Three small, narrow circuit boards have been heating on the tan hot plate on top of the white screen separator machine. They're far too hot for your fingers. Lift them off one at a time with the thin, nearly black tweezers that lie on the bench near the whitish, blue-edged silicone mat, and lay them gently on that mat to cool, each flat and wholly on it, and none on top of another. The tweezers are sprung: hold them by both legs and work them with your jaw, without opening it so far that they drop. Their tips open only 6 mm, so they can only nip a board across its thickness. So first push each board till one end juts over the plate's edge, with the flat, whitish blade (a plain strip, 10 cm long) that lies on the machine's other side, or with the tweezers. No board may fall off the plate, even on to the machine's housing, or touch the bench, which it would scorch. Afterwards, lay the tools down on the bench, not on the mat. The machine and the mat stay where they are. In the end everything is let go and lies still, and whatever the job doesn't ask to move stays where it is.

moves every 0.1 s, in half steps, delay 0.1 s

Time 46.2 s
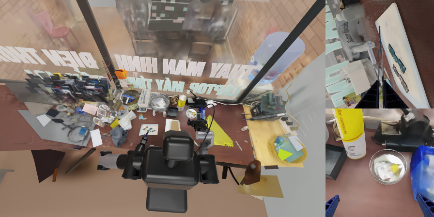C562 R574791376493560579600500509104e576783271 L463825352530534589469592475008e399754279

L493510500
L496504500
L496504500
L496504500
L496504500
hold
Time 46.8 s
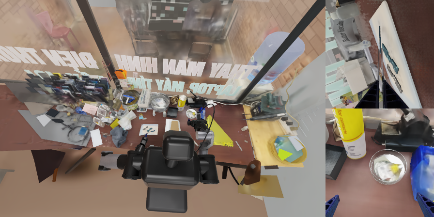C562 R574791376493560579600500509104e576783271 L462826353529534589468592475008e400756279

hold
hold
hold
L500500500500500500514
hold
L498502499500502500496
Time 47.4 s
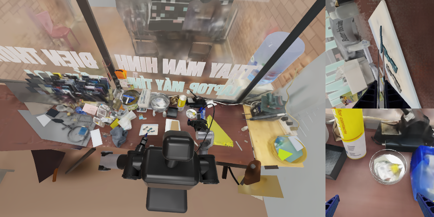C562 R574791376493560579600500509104e576783271 L462827352529534589468591475020e400756279

L498502499500502500490
L495504497501500503495
L493502496
L487502490
L482500487
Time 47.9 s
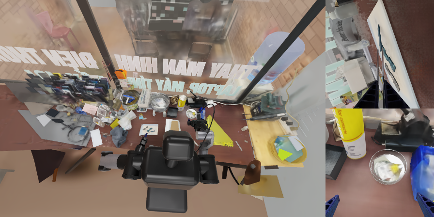C562 R574791376493560579600500509104e576783271 L461827352529534589468591476010e399755278

L470496480
L465492477
L480494483
L497496494
L504496500
